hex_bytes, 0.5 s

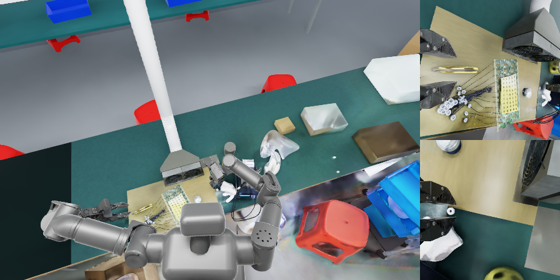R 32 1374 504, -2 100 3, 86 0 50, 22. L -489 1310 333, 63 71 32, 45 0 -89, 43. Camera 1424, -1 85 52, 100 1 0

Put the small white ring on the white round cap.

7AF7D18047FF7F4984CC680080080080080080099D
